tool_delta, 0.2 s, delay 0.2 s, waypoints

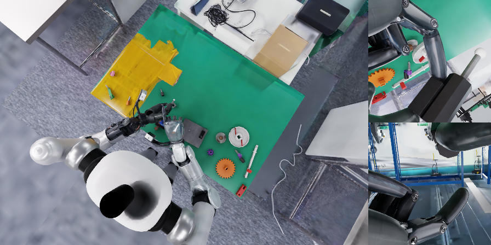R -79 817 144, -5 39 92, -5 -92 39, 98, tips 104 105 75, 61 168 147, 33 96 74, 11 104 76, -12 113 68. L -76 835 172, 87 -48 -13, -37 -45 -82, 27, tips 47 -127 88, 4 -134 148, -10 -96 73, -31 -98 75, -50 -97 68. Camera 1117, 1 99 13, 100 -1 0

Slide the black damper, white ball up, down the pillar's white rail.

R499501502502501500459t492510498i498487501 L499500500500500500491t500500500i500500500
